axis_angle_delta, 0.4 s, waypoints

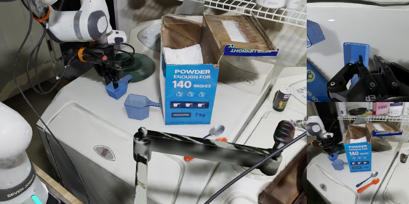R 480 80 34, 1 -16 -99, -7 98 -16, 30. Camera -146 -599 706, 61 46 -64, 61 -79 0

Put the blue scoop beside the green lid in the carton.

position: -0.3 -0.2 -0.1; rotation: -0.01 -0.53 -0.85 1.1; gripper: 3.0
